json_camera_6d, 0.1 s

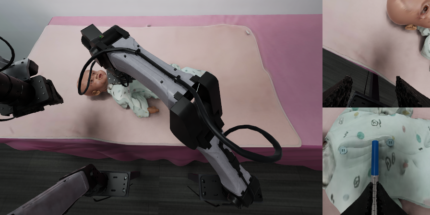R -138 -116 546, -5 5 100, 98 -17 6, 7. L -326 -13 393, -9 19 98, 91 -39 16, 56. Camera 552, -2 -41 -91
{"right": {"position": [-0.138, -0.116, 0.546], "rotation": [-0.168, -0.985, 0.043, 0.984, -0.165, 0.060], "gripper": 0.007}, "left": {"position": [-0.326, -0.013, 0.393], "rotation": [-0.412, -0.901, 0.137, 0.907, -0.391, 0.158], "gripper": 0.056}}

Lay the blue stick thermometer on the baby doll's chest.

{"right": {"position": [-0.134, -0.114, 0.551], "rotation": [-0.172, -0.984, 0.040, 0.984, -0.170, 0.042], "gripper": 0.000}, "left": {"position": [-0.325, -0.012, 0.393], "rotation": [-0.412, -0.901, 0.137, 0.907, -0.391, 0.158], "gripper": 0.056}}
